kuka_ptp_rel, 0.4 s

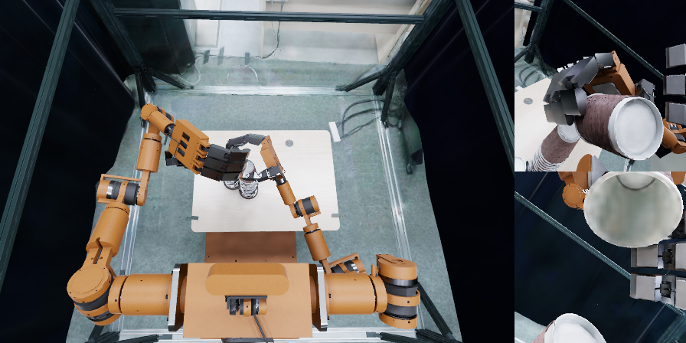R joints 107 -96 -109 -81 -22 -20 91, 426 54 492, -43 87 -24, -86 -32 40, 55, tips -128 -45 139, -172 -124 127, -133 -141 129, -106 -164 117. L joints -148 -84 -75 42 -128 -122 -66, 429 115 552, 36 -46 -81, 7 -85 51, 98, tips -131 48 138, -191 158 120, -166 187 119, -138 211 107. Camera 78 -10 1463, 32 -1 -95, 0 -100 2

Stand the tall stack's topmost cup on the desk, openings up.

R: GRIP(54.2)
L: PTP_REL {A1 0.98, A2 1.35, A3 -1.24, A4 5.16, A5 -2.34, A6 0.95, A7 -4.43}
L: GRIP(96.8)
L: SET_index({index_x 1.0, index_y -0.8, index_z 0.5})
L: SET_middle({middle_x 0.9, middle_y -0.8, middle_z 0.5})
L: SET_ring({ring_x 0.9, ring_y -0.9, ring_z 0.4})
